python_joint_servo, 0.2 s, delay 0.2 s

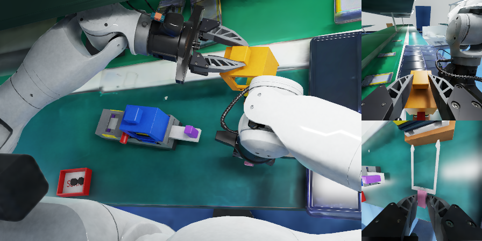R joints -57 -32 24 -128 140 20 -60, 244 -56 37, 3 42 -91, -10 -90 -42, 19. L joints 33 -48 -20 -94 -45 15 -50, 388 -70 194, -10 -90 -43, -99 11 -1, 30. Camera 19 -339 817, 32 48 -82, 17 -88 -45
right.servo_j([-0.997, -0.552, 0.410, -2.235, 2.451, 0.344, -1.051])
right.gripper.move(0.019)
left.servo_j([0.575, -0.838, -0.355, -1.647, -0.787, 0.257, -0.880])
left.gripper.move(0.030)

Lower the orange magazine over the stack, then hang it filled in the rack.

right.gripper.move(0.000)
left.servo_j([0.590, -0.845, -0.343, -1.627, -0.772, 0.232, -0.876])
left.gripper.move(0.000)
